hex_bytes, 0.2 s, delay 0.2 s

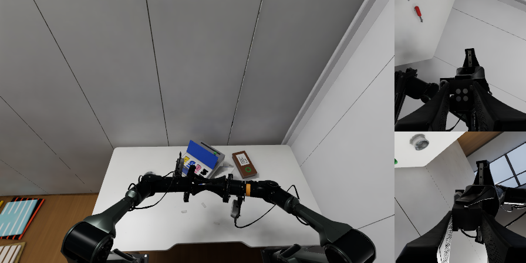R 66 675 322, -95 22 21, -29 -48 -83, 34. L 48 679 329, 95 26 15, 17 -88 45, 28. Camera 985, 1 74 67, 100 -2 0

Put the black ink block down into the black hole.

80A8007987FE80080084B800800800800800800D0F
